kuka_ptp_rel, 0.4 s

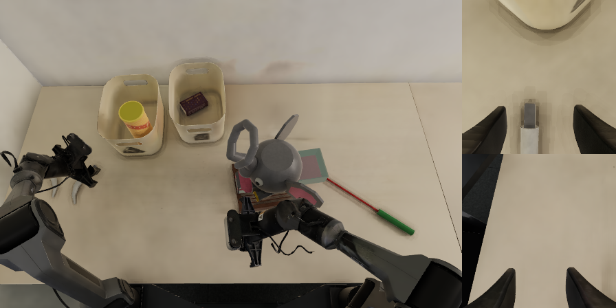R joints 49 85 -49 44 40 -82, 148 12 139, -8 57 -82, 99 13 0, 37. L joints 32 112 -68 -35 39 103, 379 457 72, 41 -13 -90, -65 -74 -19, 51. Camera 21 8 915, 42 1 -91, 0 -100 -1

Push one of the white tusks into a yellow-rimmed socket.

R: GRIP(37.4)
L: PTP_REL {A1 2.29, A2 2.68, A3 -3.31, A4 -0.64, A5 3.58, A6 1.95}
L: GRIP(52.3)
